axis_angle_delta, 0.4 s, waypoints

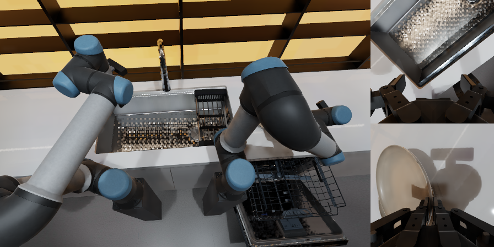R 289 -631 104, 44 5 -90, -75 -53 -39, 6. L 334 256 316, -1 3 -100, -65 -76 -1, 85. Camera -197 -16 1027, 48 -3 -87, -7 -100 0

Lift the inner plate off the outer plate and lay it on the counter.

right position: -1.3 -15.6 -2.9; rotation: 0.72 -0.38 -0.58 18.7; gripper: 0.0
